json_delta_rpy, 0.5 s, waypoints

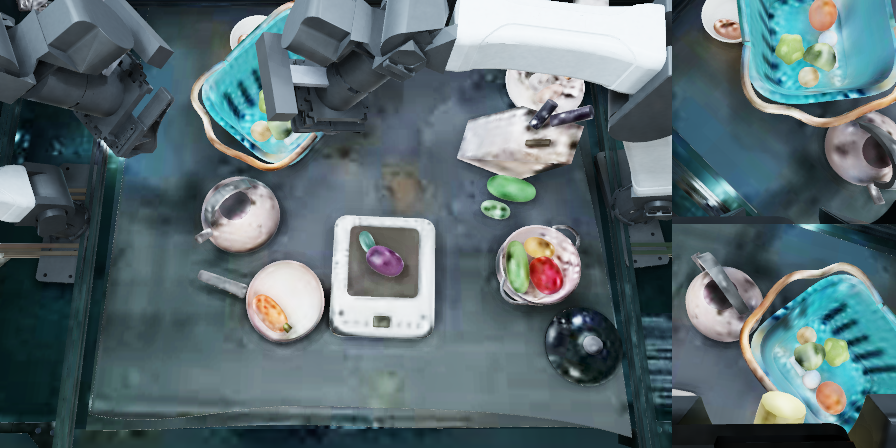R 98 29 166, 7 49 -87, 98 14 15, 39. L 79 299 171, 27 -30 -91, -76 -65 0, 62. Camera -233 30 801, 27 -1 -96, -3 -100 0

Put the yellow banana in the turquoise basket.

{"right": {"position": {"x": 108.6, "y": 65.5, "z": -50.6}, "rotation": {"roll": 9.3, "pitch": 2.5, "yaw": -4.8}, "grip": 0.00}, "left": {"position": {"x": 0.0, "y": -0.2, "z": 0.3}, "rotation": {"roll": -0.1, "pitch": 0.0, "yaw": 0.0}, "grip": 0.83}}
